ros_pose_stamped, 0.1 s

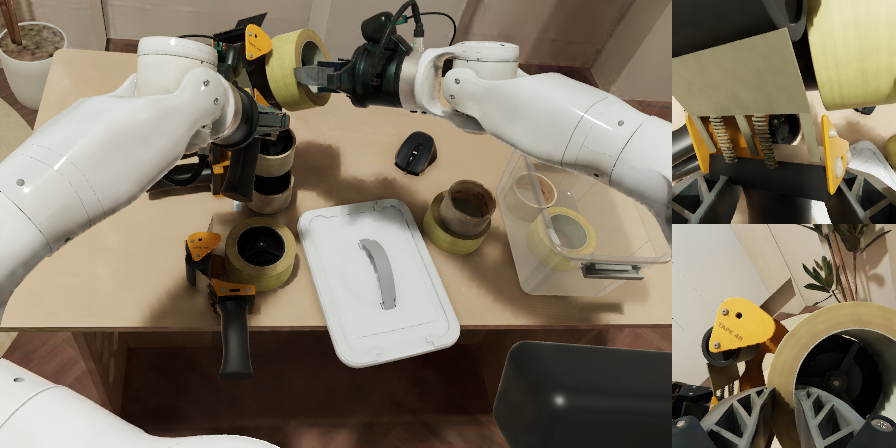R 608 160 298, 35 85 -38, 73 -51 -45, 17. L 557 217 229, 59 -30 -75, -18 -95 25, 41. Camera -33 203 853, 57 -14 -81, 0 -99 17
right_pose: {position: {x: 0.6079, y: 0.1599, z: 0.2976}, orientation: {x: -0.786, y: -0.272, z: -0.369, w: 0.415}}
right_gripper: {position: 0.0172}
left_pose: {position: {x: 0.5571, y: 0.2168, z: 0.2287}, orientation: {x: 0.935, y: -0.044, z: 0.321, w: 0.148}}
left_gripper: {position: 0.0414}

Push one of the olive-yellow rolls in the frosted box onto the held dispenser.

right_pose: {position: {x: 0.6064, y: 0.1690, z: 0.2944}, orientation: {x: -0.801, y: -0.267, z: -0.375, w: 0.383}}
right_gripper: {position: 0.0000}
left_gripper: {position: 0.0000}
